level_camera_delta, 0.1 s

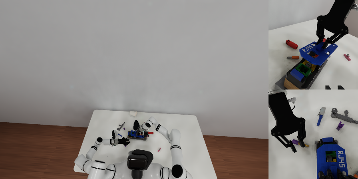R 26 1196 418, -33 94 5, 19 1 98, 12. L -61 1241 346, 79 59 18, 39 -26 -88, 20. Camera 1338, 0 75 66, 100 0 0

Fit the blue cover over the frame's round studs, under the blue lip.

R492505506501491501488 L500500500500500500499
